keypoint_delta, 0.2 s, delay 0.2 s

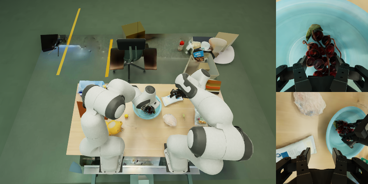R 279 1015 489, -37 93 -3, -93 -37 -6, 45. L 83 1183 458, 1 100 -2, -64 -1 -77, 54. Camera 1237, 0 89 46, 100 0 0

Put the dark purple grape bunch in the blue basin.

R500500500496498500504502500 L505516498522501537471500476
